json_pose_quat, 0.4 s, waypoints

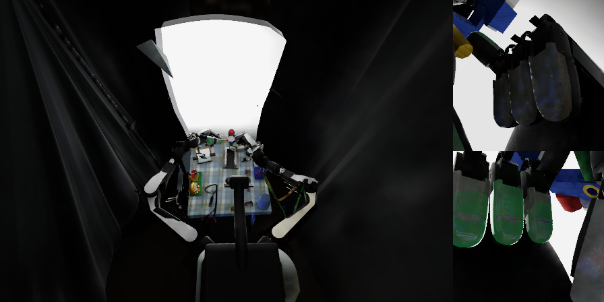R 561 1 206, 6 98 17, -100 6 0, 18, tips 50 99 67, 59 64 77, 27 85 -5, 45 78 -12, 57 80 -32. L 564 61 249, 9 -97 23, 86 -5 -51, 12, tips 38 -92 71, 40 -58 76, 18 -76 6, 34 -76 -8, 49 -75 -21. Camera -171 38 1256, 55 -1 -84, -1 -100 0
{"right": {"position": [0.561, 0.001, 0.206], "rotation": [0.558, -0.443, 0.468, 0.523], "gripper": 0.018, "thumb": [0.050, 0.099, 0.067], "index": [0.059, 0.064, 0.077], "middle": [0.027, 0.085, -0.005], "ring": [0.045, 0.078, -0.012], "little": [0.057, 0.080, -0.032]}, "left": {"position": [0.564, 0.061, 0.249], "rotation": [0.412, 0.276, 0.554, -0.669], "gripper": 0.012, "thumb": [0.038, -0.092, 0.071], "index": [0.040, -0.058, 0.076], "middle": [0.018, -0.076, 0.006], "ring": [0.034, -0.076, -0.008], "little": [0.049, -0.075, -0.021]}}

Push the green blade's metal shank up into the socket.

{"right": {"position": [0.561, 0.001, 0.203], "rotation": [0.556, -0.442, 0.469, 0.524], "gripper": 0.033}, "left": {"position": [0.563, 0.047, 0.249], "rotation": [0.412, 0.281, 0.548, -0.671], "gripper": 0.000, "thumb": [0.038, -0.093, 0.071], "index": [0.040, -0.057, 0.076]}}
